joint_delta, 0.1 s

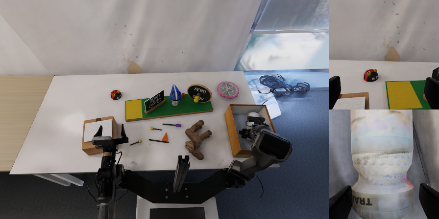R joints -29 86 -27 -30 16 11, 218 -461 47, 27 -33 -91, -27 -93 26, 79. L joints 2 0 0 -2 5 2, 186 310 225, 100 7 -2, 7 -100 -3, 99. Camera -196 46 966, 55 1 -84, 0 -100 -1

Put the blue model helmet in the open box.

R500422452624616367501 L500500500500500500501
